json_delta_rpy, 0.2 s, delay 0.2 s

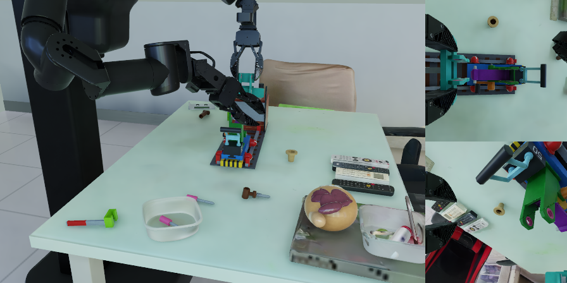R 461 -19 192, 62 45 -63, 32 59 74, 30. L 378 217 253, 3 -29 -96, -100 -7 -1, 56. Camera 648 -1114 556, -26 89 -37, 96 28 0

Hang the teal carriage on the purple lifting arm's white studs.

{"right": {"grip": 0.30}, "left": {"position": {"x": -0.6, "y": -2.6, "z": -7.8}, "rotation": {"roll": 0.0, "pitch": 0.0, "yaw": -0.1}, "grip": 0.14}}
